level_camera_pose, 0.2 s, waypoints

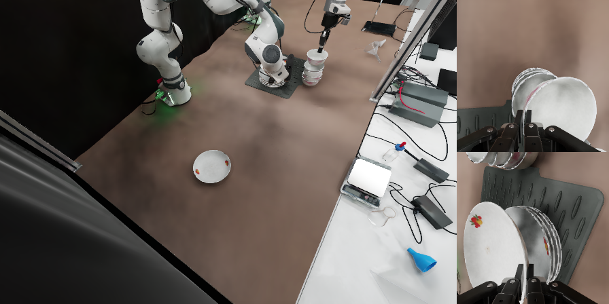R 193 735 987, 17 74 65, -19 67 -72, 7. L 456 680 1093, -14 95 -28, -47 -31 -82, 6. Camera 860, -7 83 55, 100 8 0
R548684497517574565481567428007 L614670523486595472453469418006

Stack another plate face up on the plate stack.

R547684497517575564480567428000 L614670524486595472453469417000
